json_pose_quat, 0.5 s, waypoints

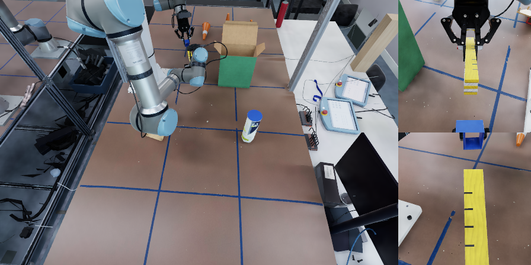R 302 -3 132, -21 62 -76, 94 33 0, 23. L 244 174 205, 20 -54 -82, -94 -35 0, 30. Camera 421 -1128 995, -4 57 -82, 100 7 0
{"right": {"position": [0.302, -0.003, 0.132], "rotation": [0.283, -0.543, -0.764, -0.202], "gripper": 0.023}, "left": {"position": [0.244, 0.174, 0.205], "rotation": [0.172, 0.783, -0.543, 0.250], "gripper": 0.030}}

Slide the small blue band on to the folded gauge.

{"right": {"position": [0.302, -0.003, 0.131], "gripper": 0.000}, "left": {"position": [0.253, 0.138, 0.201], "rotation": [0.171, 0.777, -0.555, 0.245], "gripper": 0.000}}
